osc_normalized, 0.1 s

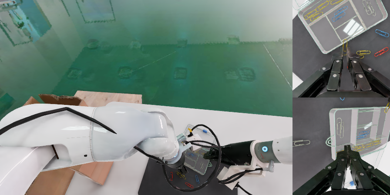R 485 -94 36, 15 48 -86, 26 83 50, 0. L 429 13 52, 19 -14 -97, -74 -67 -5, 7. Camera 225 20 713, 60 25 -76, 26 -96 -12

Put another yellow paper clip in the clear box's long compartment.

[0.000, 0.000, 0.000, 0.000, 0.000, 0.000, 1.00, 0.080, -0.002, 0.000, 0.015, -0.054, -0.205, 1.00]
